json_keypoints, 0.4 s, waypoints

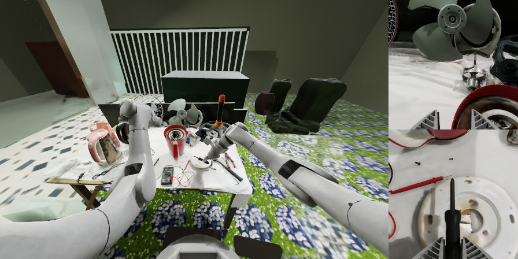R 638 -49 76, 30 37 -88, 80 -60 1, 17. L 754 238 290, 75 -18 -64, -15 -98 9, 32. Base. Camera 48 25 711, 84 0 -54, 0 -100 0
{"right": {"points": [602.7, -93.6, 181.8, 623.6, -37.8, 76.0, 652.8, -59.9, 76.5]}, "left": {"points": [663.8, 259.0, 366.4, 749.6, 212.4, 292.1, 757.5, 263.3, 287.2]}, "base": [0.0, 0.0, 0.000]}

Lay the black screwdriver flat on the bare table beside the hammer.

{"right": {"points": [603.4, -92.4, 184.7, 626.2, -37.8, 79.2, 650.9, -56.5, 79.4]}, "left": {"points": [663.9, 258.6, 366.2, 749.8, 211.3, 292.1, 757.9, 264.0, 287.2]}, "base": [-0.3, 0.4, -0.001]}
